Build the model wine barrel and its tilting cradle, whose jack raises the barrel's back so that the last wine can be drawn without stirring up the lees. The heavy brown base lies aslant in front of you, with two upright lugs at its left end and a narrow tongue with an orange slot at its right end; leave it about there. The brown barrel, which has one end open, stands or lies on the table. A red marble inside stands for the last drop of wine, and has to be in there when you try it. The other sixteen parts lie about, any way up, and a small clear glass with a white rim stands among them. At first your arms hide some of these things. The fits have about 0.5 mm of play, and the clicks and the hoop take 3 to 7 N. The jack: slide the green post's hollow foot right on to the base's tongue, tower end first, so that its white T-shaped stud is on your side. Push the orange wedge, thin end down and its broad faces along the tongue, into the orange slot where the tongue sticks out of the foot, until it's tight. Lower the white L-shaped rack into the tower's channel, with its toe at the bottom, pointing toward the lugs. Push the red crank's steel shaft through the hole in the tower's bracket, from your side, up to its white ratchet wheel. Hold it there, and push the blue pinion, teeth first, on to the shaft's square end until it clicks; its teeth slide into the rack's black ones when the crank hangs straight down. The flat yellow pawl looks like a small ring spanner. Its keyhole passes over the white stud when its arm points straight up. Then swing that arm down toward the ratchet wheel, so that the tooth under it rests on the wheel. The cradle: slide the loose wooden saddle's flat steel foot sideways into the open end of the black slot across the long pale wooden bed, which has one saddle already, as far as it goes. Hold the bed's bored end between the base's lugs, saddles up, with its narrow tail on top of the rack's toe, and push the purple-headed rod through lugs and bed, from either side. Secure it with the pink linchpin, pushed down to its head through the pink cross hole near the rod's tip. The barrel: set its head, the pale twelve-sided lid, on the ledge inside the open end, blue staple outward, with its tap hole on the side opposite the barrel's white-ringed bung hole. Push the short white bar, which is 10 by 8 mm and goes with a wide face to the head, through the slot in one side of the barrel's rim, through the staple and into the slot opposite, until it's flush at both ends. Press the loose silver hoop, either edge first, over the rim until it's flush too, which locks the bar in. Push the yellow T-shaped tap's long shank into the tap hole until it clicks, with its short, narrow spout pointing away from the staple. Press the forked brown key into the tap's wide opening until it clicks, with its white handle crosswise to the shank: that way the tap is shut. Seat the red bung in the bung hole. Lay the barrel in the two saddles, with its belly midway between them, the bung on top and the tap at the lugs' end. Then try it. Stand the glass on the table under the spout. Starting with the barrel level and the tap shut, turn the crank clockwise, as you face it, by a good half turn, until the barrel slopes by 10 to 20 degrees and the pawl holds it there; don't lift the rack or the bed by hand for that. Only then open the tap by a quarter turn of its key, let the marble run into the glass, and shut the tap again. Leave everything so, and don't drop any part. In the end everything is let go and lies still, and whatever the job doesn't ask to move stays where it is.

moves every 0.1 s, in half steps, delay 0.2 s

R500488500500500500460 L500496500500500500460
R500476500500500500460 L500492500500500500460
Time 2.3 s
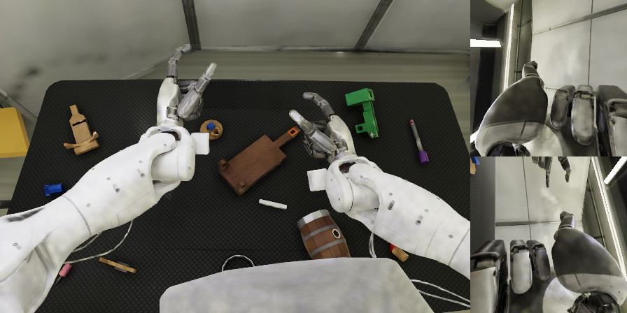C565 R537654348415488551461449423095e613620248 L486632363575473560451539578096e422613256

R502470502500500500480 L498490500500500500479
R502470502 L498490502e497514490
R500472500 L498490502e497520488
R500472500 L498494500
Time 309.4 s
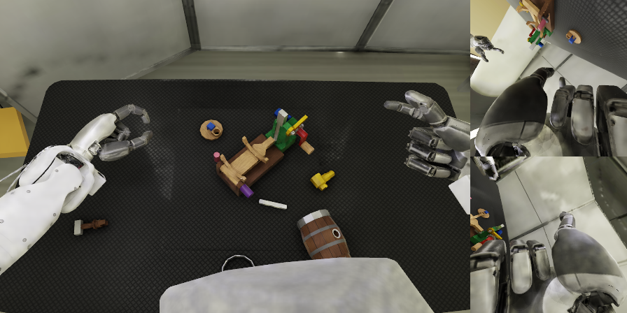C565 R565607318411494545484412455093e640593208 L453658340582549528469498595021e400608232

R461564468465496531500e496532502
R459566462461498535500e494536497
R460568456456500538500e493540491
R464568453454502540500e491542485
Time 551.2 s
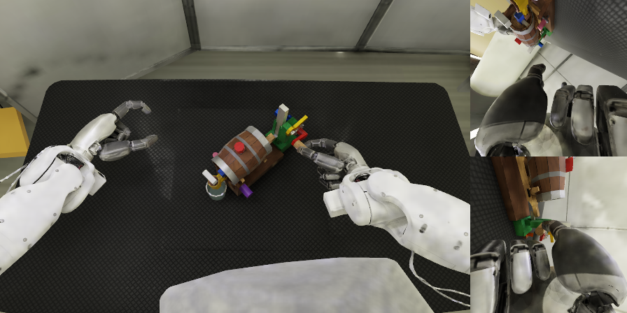C565 R541666331417536542446431452016e623612242 L453658340582549528469498595060e400608232

R509486509e505476508
R511486511
R513488509
R513490511
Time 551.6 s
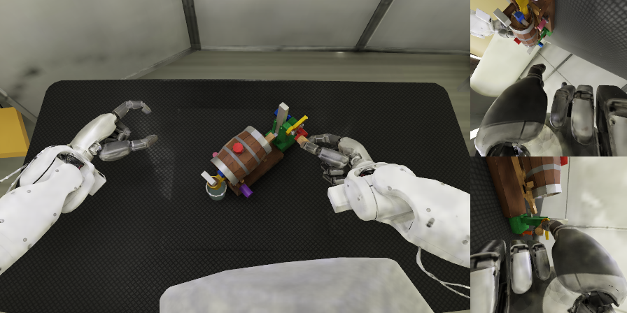C565 R543663332417536542446431452016e624608243 L453658340582549528469498595060e400608232

R513492511
R515494511
R515496511e501482506
R511498509e501482508
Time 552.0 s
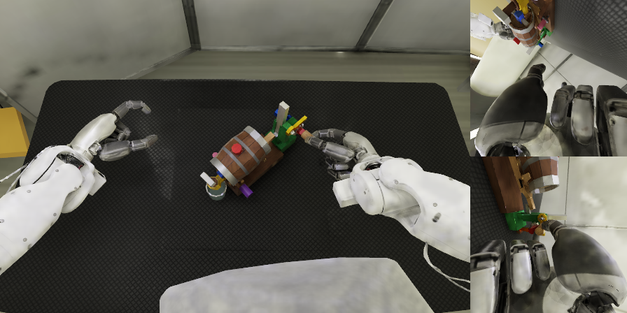C565 R545661334417536542446431452016e624607242 L453658340582549528469498595060e400608232

R511500509
R509500507
R511502507
R508502505
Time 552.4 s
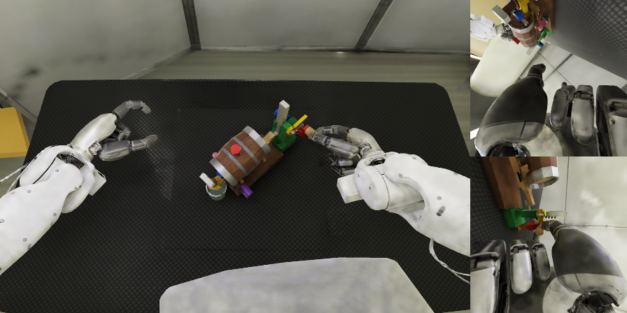C565 R547660336417536542446431451016e625604243 L453658340582549528469498595060e400608232

R508502505
R508504505
R509504507e499486506
R508504505e499486506
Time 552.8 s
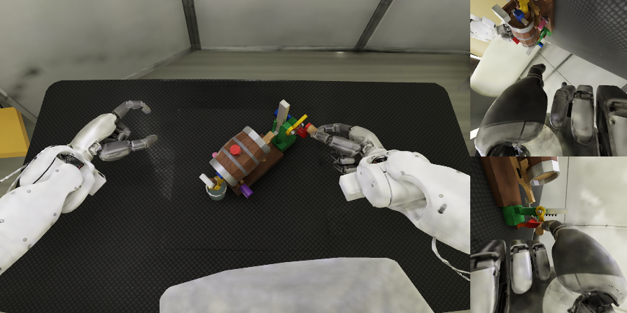C565 R548660337417536542446431451016e625604243 L453658340582549528469498595060e400608232

R506502505
R504502502
R502502500
R500502498
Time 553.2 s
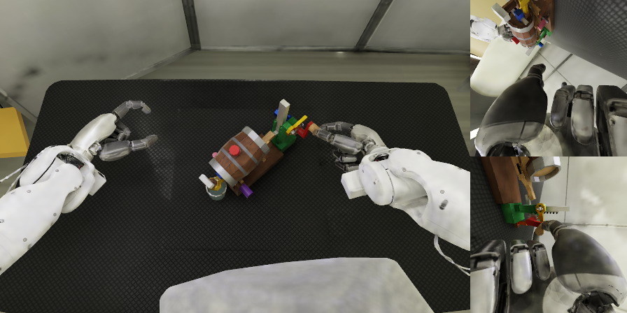C565 R549660338417536542446431451016e624603244 L453658340582549528469498595060e400608232

R498502496
R497502494
R495500493
R496500496
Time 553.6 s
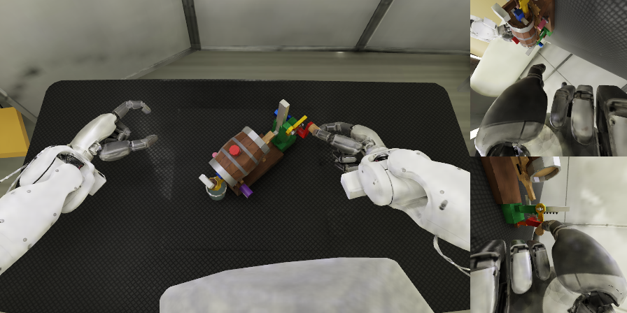C565 R549660338417536542446431452016e624603244 L453658340582549528469498595060e400608232

R496502496
R495502493
R495502493e499488506
Re499488506
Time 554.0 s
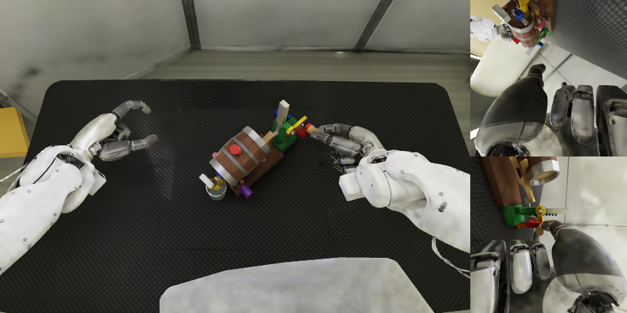C565 R548660337417536542446431452016e624603244 L453658340582549528469498595060e400608232

hold
hold
hold
R502502500500500500514
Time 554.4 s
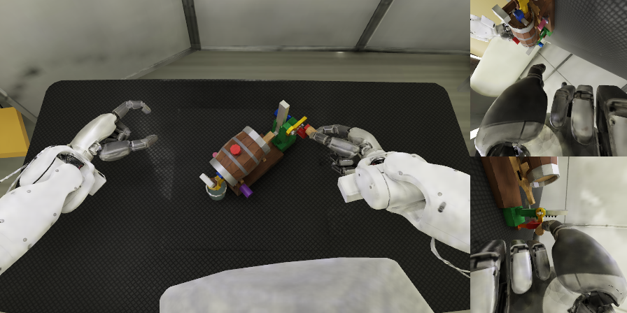C565 R547660336417536542446431452016e624601245 L453658340582549528469498595060e400608232

R502502500500500500508
R502502498500500500514
R500500498500500500508
R502500498500500500505
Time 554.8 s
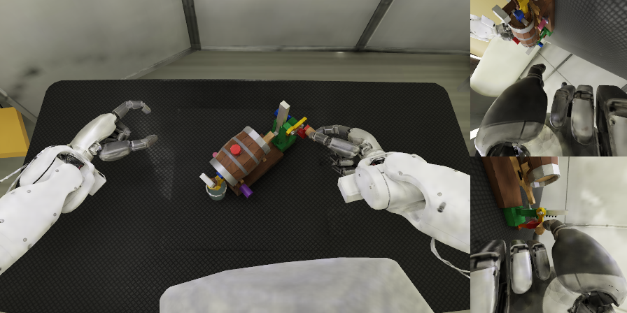C565 R547660336417536542446431452021e624601245 L453658340582549528469498595060e400608232

R502500496
R509498493
R517494491
R521492490500500500507
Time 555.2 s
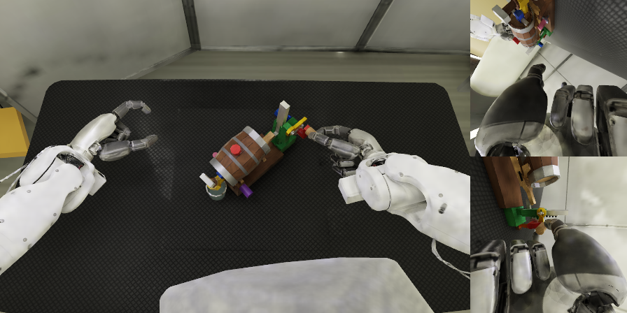C565 R547660336417536542446431452027e625601244 L453658340582549528469498595060e400608232

R523490488500500500507
R523490486
R517494489
R506452497
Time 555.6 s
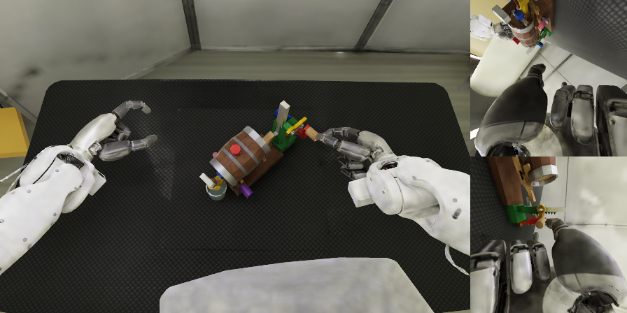C565 R552658333417536542446431452032e628599240 L453658340582549528469498595060e400608232

R502406500
R502434502
R502482500e502484500
Re500490502
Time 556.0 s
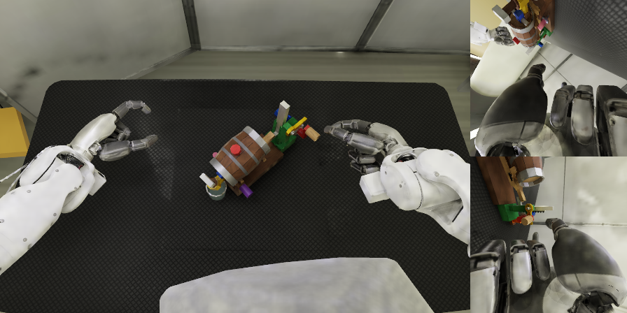C565 R553647333417536542446431452033e630595237 L453658340582549528469498595060e400608232

hold
hold
hold
hold
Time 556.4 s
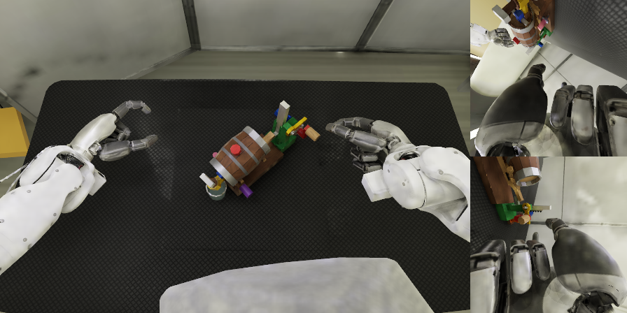C565 R554646333417536542446431452033e631594237 L453658340582549528469498595060e400608232

hold
R505500507504498498500e500502500
R518496524517496493500e500506498
R535492541531492489500e500514496
R546494546542486482500e501520494
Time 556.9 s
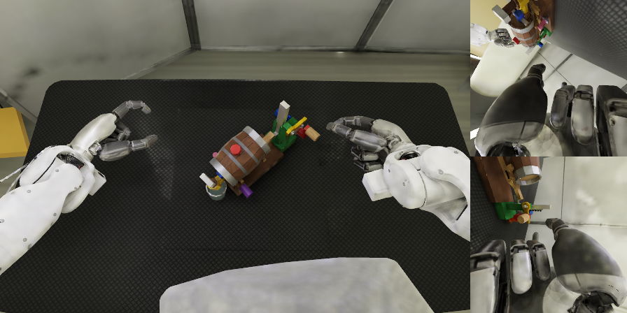C565 R555646334417536542445434449033e631594237 L453658340582549528469498595060e400608232

R552502543548482476500e501524492
R556512531549476472500e501526490
R553524513543472470500e501526488
R551538494535470467500e501524488
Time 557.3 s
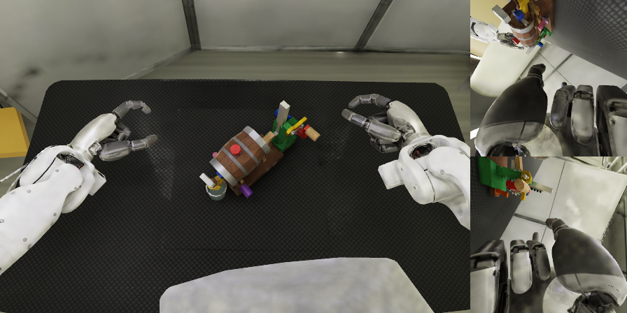C565 R565645343417535544445464425033e631598236 L453658340582549528469498595060e400608232

R544548480527468468500e501522488
R538552473518470474500e501520490
R531546473512478481500e501514492
R518530481505486488500e501508494
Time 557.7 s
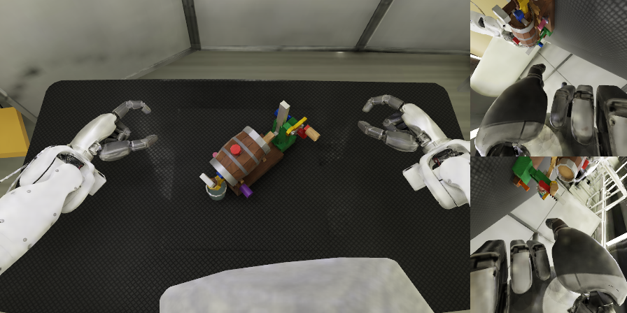C565 R575653342417544534460496409033e631603234 L453658340582549528469498595060e400608232

R507512493500494496500e500504498
hold
hold
hold
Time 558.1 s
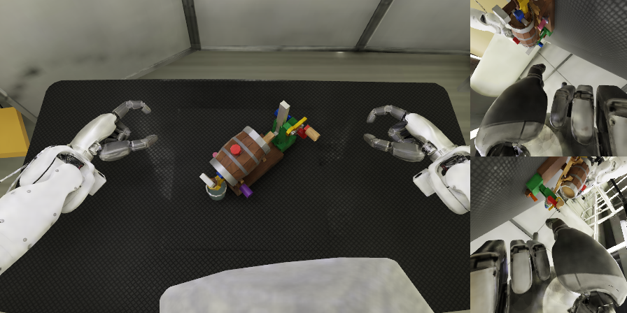C565 R578658339418549529468502405033e631605233 L453658340582549528469498595060e400608232

hold
L512496497502504504500e500496502
L539488489507518513500e501488510
L570478478516532523500e502476520
L594472462523546532500e502464526
L597474448529554541500e502454528
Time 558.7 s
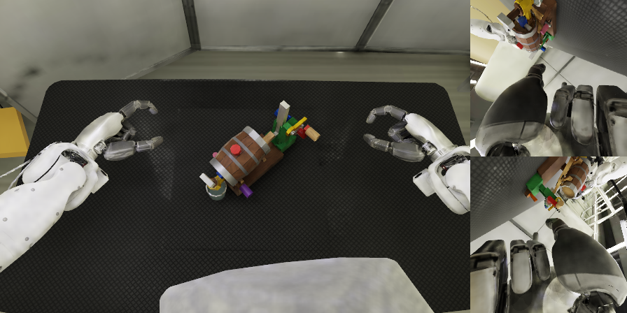C565 R578658339418549529468502405033e631605233 L459656338581554523478492597060e400606234

L588480435532558547500e502448526
L571486428532560549500e500442522
L546494428532556547500e501442516
L526502434528550543500e501444510
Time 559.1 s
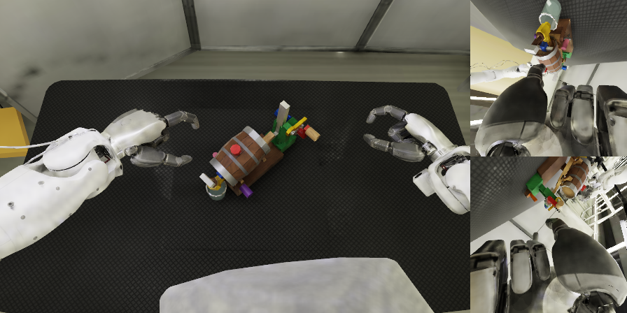C565 R578658339418549529468502405033e631605233 L478652325566575505525472593060e400597239

L509506445525542538500e501452506
L500504458517532530500e500464502
L498502476511518517500e500478500
L499502492503506506500e500492500
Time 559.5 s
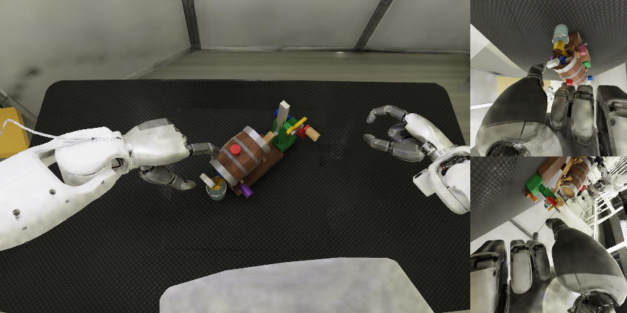C565 R578658339418549529468502405033e631605233 L483653312541591503563469571060e400586241

hold
hold
hold
hold
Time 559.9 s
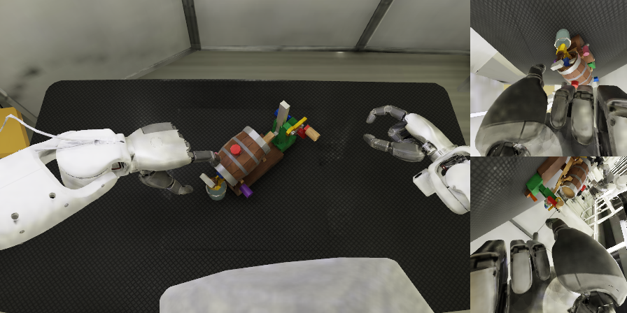C565 R578658339418549529468502405033e631605233 L483654310537593504568471567060e400584241

L502506500500502500465
L506510501500502500465
L506512499500500498487
L506514501
L506514501
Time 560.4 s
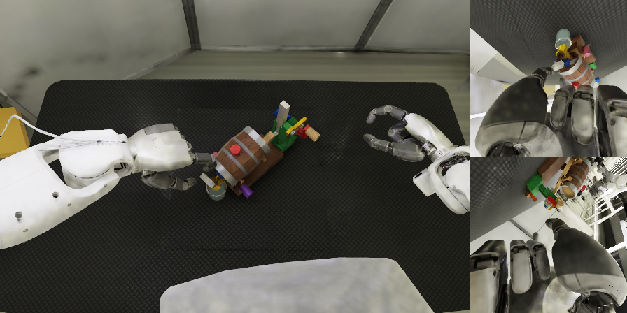C565 R578658339418549529468502405033e631605233 L483655310537593503569471566024e401584242

L506512501
L504508500
L504506500
L504508500
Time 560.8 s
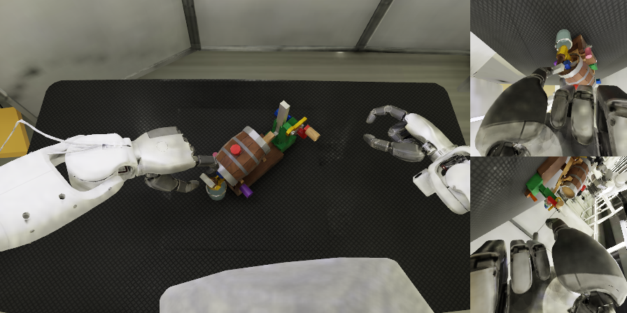C565 R578658339418549529468502405033e631605233 L485657310537593503568470567025e402585243

L504508500
L504508500
L502508500
L502508500
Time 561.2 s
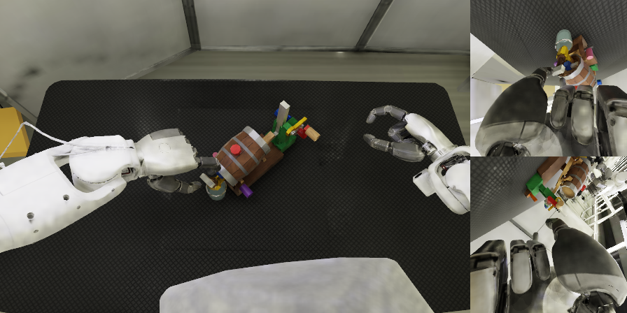C565 R578658339418549529468502405033e631605233 L486659310537593503568470567025e402586244

L504506500
L504506500
L502504500
L502506500500500500494
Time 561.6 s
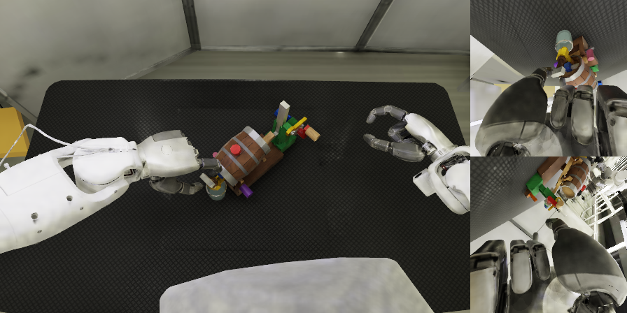C565 R578658339418549529468502405033e631605233 L486660310537593503568470567025e403586245

L504506500500500500494
L504506500
L502504500502500500494
L504502498502500500493e503492506
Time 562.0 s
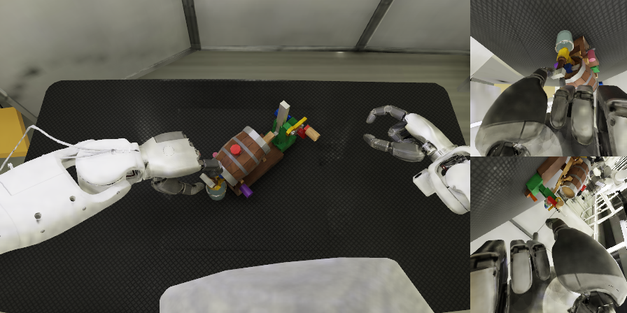C565 R578658339418549529468502405033e631605233 L487661309537593503568470567022e403587245

L504502498500500500492e503490506
L504500500500500500495
L502500500500500500491
L500500498500500500493
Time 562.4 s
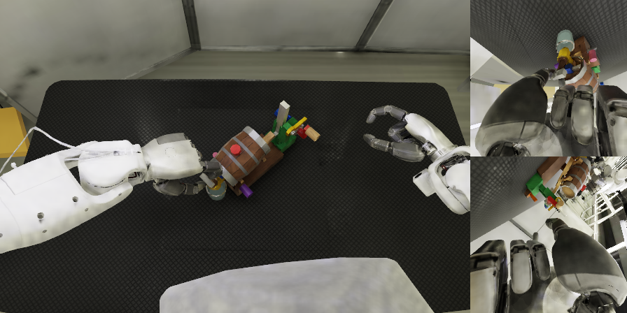C565 R578658339418549529468502405033e631605233 L488662309537593503569470566010e404586246

L498502498500500500493
L498502500500500500493
hold
hold
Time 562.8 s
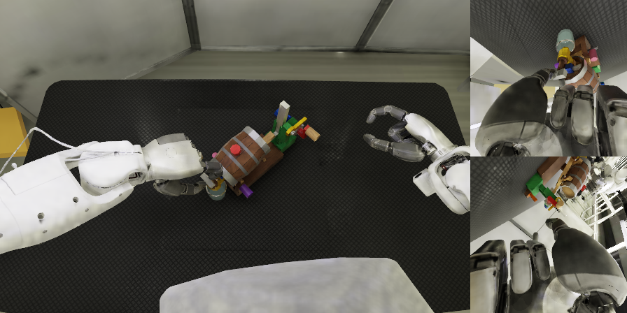C565 R578658339418549529468502405033e631605233 L488662309537593503569470566009e404586246

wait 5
L500500502496486498493
L500498502492474495493
L500498502491470493493
L500498502491470493493
L500498502490470495493
L500498502490470495493
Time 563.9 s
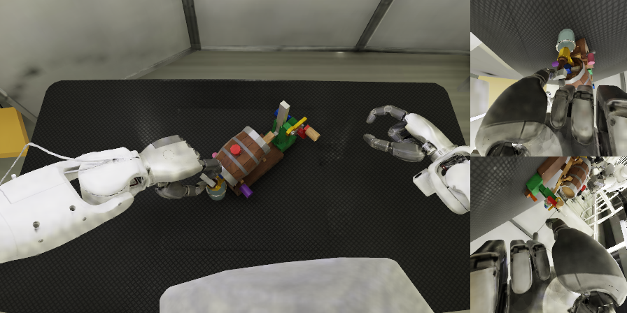C565 R578658339418549529468502405033e631605233 L488662309540591505554472579009e402586243

L500498504490468495493
L500498504490468495493
L500500502492470495493
L500500500495470493493
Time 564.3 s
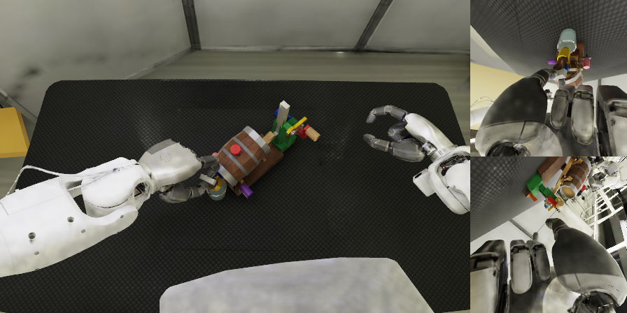C565 R578658339418549529468502405033e631605233 L488662310542590507536476590009e401587241

L500498502495468493493
L500498502495468493493
L500500502495470493493
L500500500494470495493
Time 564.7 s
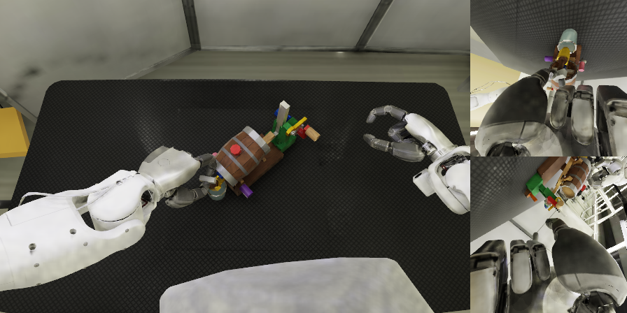C565 R578658339418549529468502405033e631605233 L488662310544589514511480597009e400588240

L500498500494468495493
L500498502495468493493
L500500500496484496493
hold
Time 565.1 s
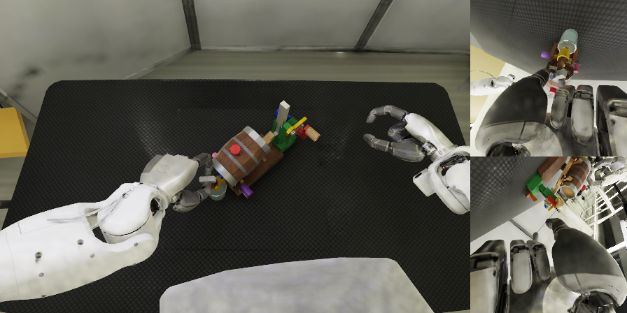C565 R578658339418549529468502405033e631605233 L488662310543588520487484598009e400589240

hold
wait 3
L500500502500500500514
L498500502500500500506
L498498502500500500511
